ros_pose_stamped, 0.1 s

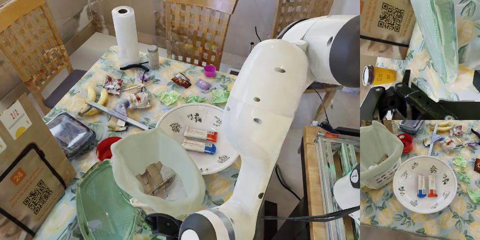R 621 296 157, 79 -22 -57, -61 -20 -77, 86. Camera 441 465 902, 13 -63 -76, -98 -21 0
pose: {position: {x: 0.6209, y: 0.2957, z: 0.1567}, orientation: {x: -0.653, y: 0.598, z: -0.414, w: 0.210}}
gripper: {position: 0.0857}

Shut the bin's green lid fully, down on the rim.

pose: {position: {x: 0.6244, y: 0.2964, z: 0.1560}, orientation: {x: -0.653, y: 0.597, z: -0.417, w: 0.209}}
gripper: {position: 0.0855}
